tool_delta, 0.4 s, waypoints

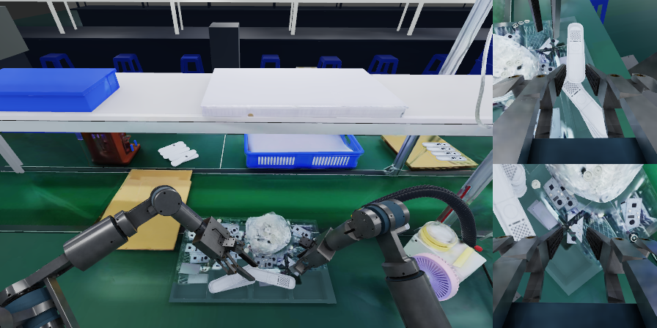R 166 728 389, -22 94 26, 64 -7 77, 42. L 17 705 352, 65 75 -17, -25 0 -97, 35. Base. Camera 797, 0 63 78, 100 0 0

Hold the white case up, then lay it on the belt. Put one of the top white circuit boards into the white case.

R495500505499500502501 L500500500500500500480 B500500500
